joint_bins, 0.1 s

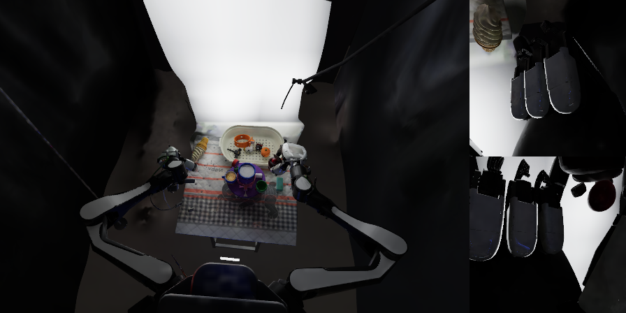R joints -9 -45 40 -84 -45 47, 472 -162 189, 31 72 -63, -95 30 -12, 49, tips 34 108 73, 37 33 79, 22 74 7, 37 72 -7, 50 71 -23. L joints 11 -55 56 59 72 -55, 485 213 112, 39 -56 -73, 59 76 -27, 78, tips 20 -123 81, 20 -19 83, 19 -76 9, 34 -74 0, 49 -77 -18. Camera -94 -8 1162, 52 1 -86, 4 -100 1

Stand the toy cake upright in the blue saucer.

137 121 127 134 124 120 0 128 128 128 128 128 128 128 128 128 128 128 128 128 128 128 128 128 128 128 128 128 202 128 128 128 128 128 128 128 128 128 128 128 128 128 128 128
